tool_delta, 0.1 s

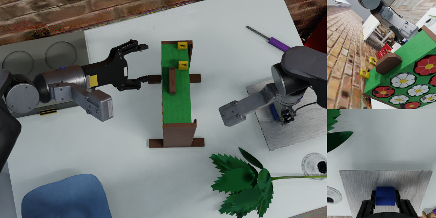R 274 929 281, 16 99 4, -28 1 96, 36. L -45 807 349, 85 36 39, 2 71 -70, 64. Camera 980, 0 96 29, 100 0 0

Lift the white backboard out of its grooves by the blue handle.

R504498509500500500479 L503499502500501499499
